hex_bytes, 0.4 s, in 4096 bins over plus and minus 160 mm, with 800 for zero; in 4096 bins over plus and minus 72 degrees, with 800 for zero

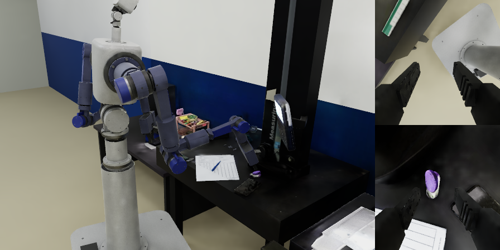R 331 771 1525, 41 89 20, 17 14 -98, 39. L -206 743 1792, 15 99 -3, -21 0 -98, 38. Base. Camera 845, 0 34 94, 100 0 0

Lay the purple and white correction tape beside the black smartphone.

6EBAA84DA8078027FA834800800800800800800898800800800
